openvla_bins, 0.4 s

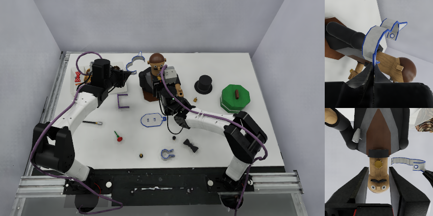R -8 -115 952, -22 -77 60, -98 18 -13, 37. L -156 -159 948, 24 -49 84, 17 -83 -53, 3. Camera 962, 3 -50 -87

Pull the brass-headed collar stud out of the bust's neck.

126 118 136 128 128 128 104 128 128 128 128 128 128 0
